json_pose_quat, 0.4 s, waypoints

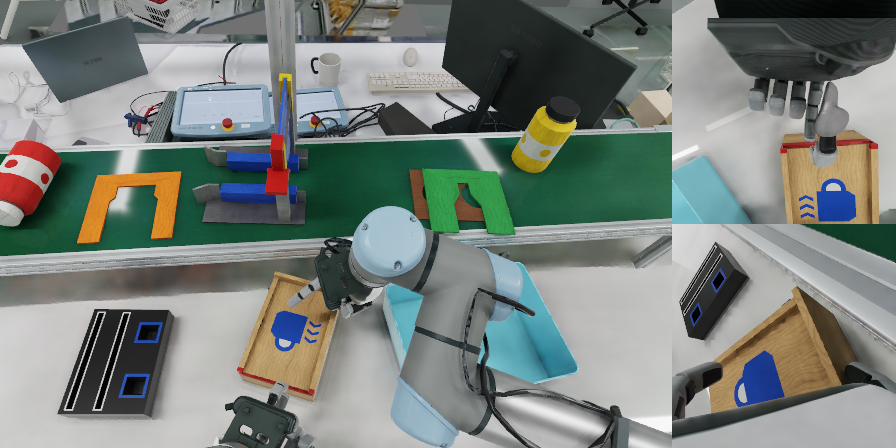R 503 10 123, 0 78 -63, 62 -49 -61, 101, tips -28 59 215, -30 182 214, -33 93 138, -54 91 136, -77 93 132. L 315 59 111, 89 -26 -37, -35 10 -93, 17, tips 4 112 194, 7 146 197, 21 107 130, 41 110 127, 63 116 119. Camera 182 11 825, 56 -6 -83, -4 -100 5
{"right": {"position": [0.503, 0.010, 0.123], "rotation": [0.407, -0.853, -0.295, -0.142], "gripper": 0.101, "thumb": [-0.028, 0.059, 0.215], "index": [-0.030, 0.182, 0.214], "middle": [-0.033, 0.093, 0.138], "ring": [-0.054, 0.091, 0.136], "little": [-0.077, 0.093, 0.132]}, "left": {"position": [0.315, 0.059, 0.111], "rotation": [0.337, -0.497, 0.661, -0.450], "gripper": 0.017, "thumb": [0.004, 0.112, 0.194], "index": [0.007, 0.146, 0.197], "middle": [0.021, 0.107, 0.130], "ring": [0.041, 0.110, 0.127], "little": [0.063, 0.116, 0.119]}}

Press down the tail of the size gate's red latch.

{"right": {"position": [0.508, 0.008, 0.141], "rotation": [0.406, -0.853, -0.295, -0.143], "gripper": 0.106}, "left": {"rotation": [0.337, -0.497, 0.662, -0.449], "gripper": 0.025}}
